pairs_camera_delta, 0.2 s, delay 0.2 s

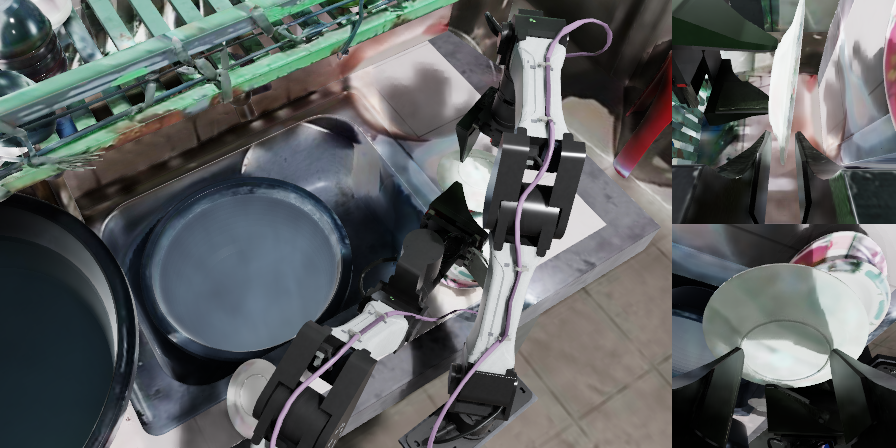R 243 -97 1102, -1 52 85, 78 54 -32, 69. L 195 -47 1089, 62 -66 43, -1 55 84, 20. Camera 1017, 0 -53 -85

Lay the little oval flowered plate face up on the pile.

R: position x=+0 y=-1 z=+0 rotation rx=+0.1 ry=+0.0 rz=+0.0 grip=-11 | L: position x=+0 y=-3 z=-4 rotation rx=+1.0 ry=+0.1 rz=-0.3 grip=-20
